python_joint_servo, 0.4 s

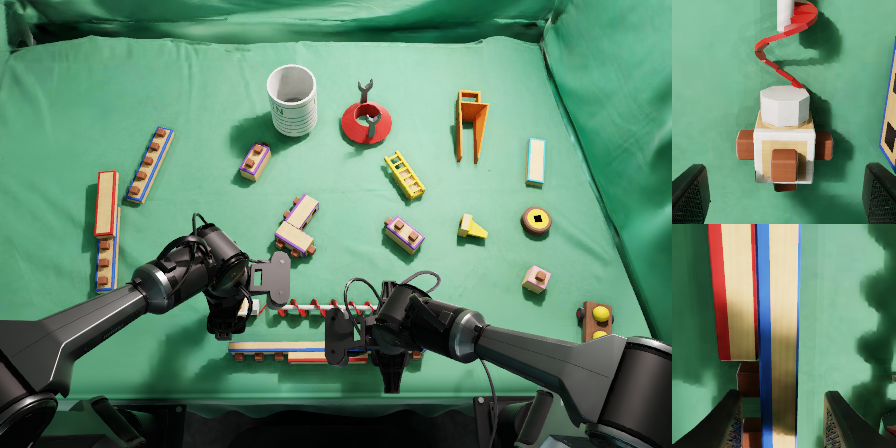R joints 57 90 -44 2 48 -35, 129 -90 37, 0 0 -100, 100 -2 0, 35. L joints -43 90 -51 6 56 46, 196 147 63, 0 1 -100, -100 0 0, 70. Camera 0 0 851, 38 -2 -92, -2 -100 1
right.servo_j([1.000, 1.577, -0.770, 0.042, 0.840, -0.612])
right.gripper.move(0.035)
left.servo_j([-0.758, 1.579, -0.882, 0.103, 0.982, 0.801])
left.gripper.move(0.070)

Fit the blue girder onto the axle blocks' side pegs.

right.servo_j([1.000, 1.575, -0.757, 0.041, 0.839, -0.620])
right.gripper.move(0.034)
left.gripper.move(0.071)
